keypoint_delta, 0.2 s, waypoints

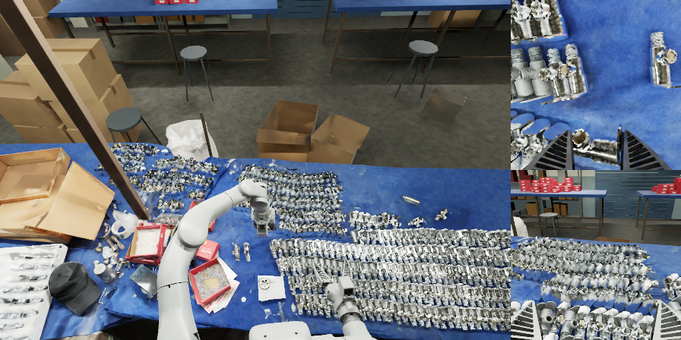R 271 1101 412, -6 36 93, 100 0 7, 119. L 17 1182 605, 7 99 11, -100 7 3, 51. Camera 1301, -2 77 63, 100 3 0

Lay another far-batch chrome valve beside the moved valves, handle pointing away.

L488503490515498500481503483
